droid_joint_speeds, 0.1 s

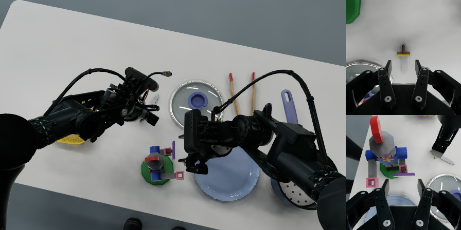R joints 96 -13 -32 71 -108 5 38, 358 -24 151, -6 48 -88, 99 16 2, 58. L joints -78 3 17 -49 48 -35 23, 462 115 61, 23 -8 -97, 36 93 1, 51. Camera 205 -28 992, 27 5 -96, 19 -98 0

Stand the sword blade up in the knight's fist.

[0.07, 0.05, -0.11, -0.01, 0.07, -0.05, 0.00, 0.33, -0.03, 0.05, -0.01, -0.10, 0.00, 0.02, 0.01, 0.41]
